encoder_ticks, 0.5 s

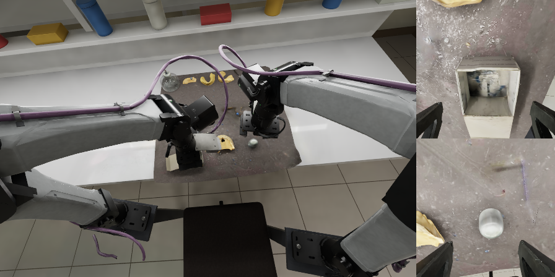R joints 35 114 85 -60 0 35, 305 -92 70, 1 1 -100, 1 -100 -1, 58. L joints -43 98 61 -52 -1 27, 215 110 60, 3 -1 -100, -94 -33 -3, 79. Camera 55 -5 557, 41 12 -91, 15 -99 -7
2449,3347,3019,1361,2045,2443,58,1555,3158,2743,1455,2039,2357,79

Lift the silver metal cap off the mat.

2446,3348,3018,1345,2043,2451,58,1662,3050,2756,1343,2054,2323,80
